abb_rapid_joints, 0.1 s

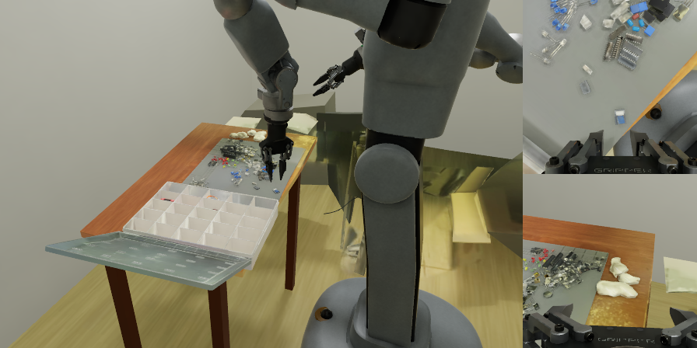R joints -121 72 72 134 20 -33 -37, 301 -351 190, 78 20 -59, 26 -97 1, 102. L joints -34 -78 109 -111 -146 25 -37, 295 36 57, 0 1 -100, -72 -69 0, 29. Camera -34 991 648, 31 -81 -50, -93 -36 0
T_ROB_R: MoveAbsJ [-120.9,71.8,71.6,134.3,20.1,-32.6,-37.1], vmax, fine, tool0;
T_ROB_R: g_MoveTo 101.8;
T_ROB_L: MoveAbsJ [-34.2,-77.8,109.0,-111.0,-146.3,25.5,-36.8], vmax, fine, tool0;
T_ROB_L: g_MoveTo 28.9;

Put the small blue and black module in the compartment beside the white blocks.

T_ROB_L: MoveAbsJ [-33.0,-77.6,107.9,-110.3,-150.6,22.4,-39.2], vmax, fine, tool0;
T_ROB_L: g_MoveTo 27.7;
